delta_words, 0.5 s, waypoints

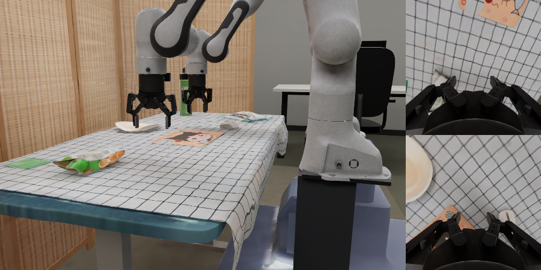R -24 204 1512, 1 100 1, 88 -1 48, 65. L -153 187 1035, -2 100 1, 100 2 -6, 85. Camera 286, 0 20 98, 100 0 0

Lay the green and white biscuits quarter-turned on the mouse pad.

R right 131 down 10 away 11 tipnear 1 ccw 8 open 20 L left 160 down 17 near 124 tipnear 1 cw 28 tipright 1 close 1
